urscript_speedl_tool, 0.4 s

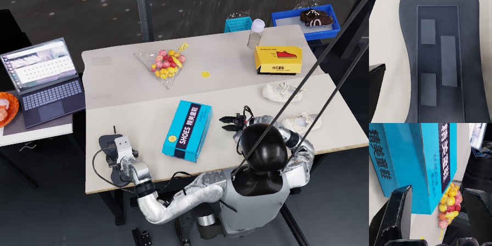R 150 943 616, -84 45 32, -41 -89 17, 39. L -257 1013 520, -44 64 64, 89 24 37, 83. Camera 1088, 0 84 55, 100 0 0

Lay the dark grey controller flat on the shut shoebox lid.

speedl(in_tool([0.000, 0.000, 0.000, 0.00, 0.00, 0.00]), a=5) # right
rq_move(139) # right
speedl(in_tool([-0.046, 0.018, 0.068, -0.02, 0.00, 0.02]), a=5) # left
rq_move(0) # left
